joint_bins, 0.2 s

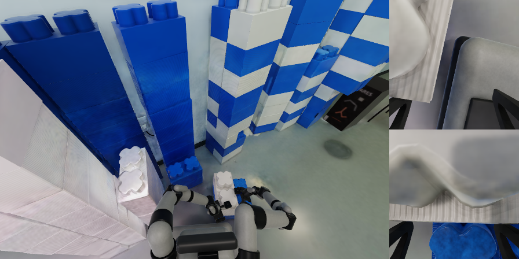R joints -17 61 -44 -74 5 -18 -61, 313 -303 288, -14 55 -82, 98 -2 -18, 90. L joints -52 -7 -113 -73 77 28 10, 221 -140 305, -7 -33 -94, -97 -20 14, 89. Camera -51 25 1546, 67 -3 -75, -7 -100 -3

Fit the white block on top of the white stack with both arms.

124 134 120 113 130 137 133 254 122 134 129 116 137 132 136 253
